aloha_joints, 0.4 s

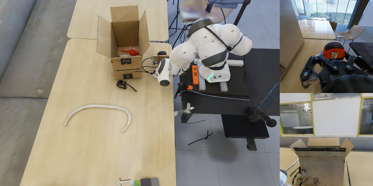R joints 55 47 -36 -143 -58 134 -13, 348 -145 47, 4 -94 -33, -100 -5 4, 80. Camera 459 793 1175, 3 -46 -88, -100 -7 0
[0.962, 0.818, -0.627, -2.503, -1.018, 2.346, -0.231, 0.95]

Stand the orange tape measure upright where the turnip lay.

[0.958, 0.863, -0.625, -2.473, -1.020, 2.344, -0.182, 0.52]
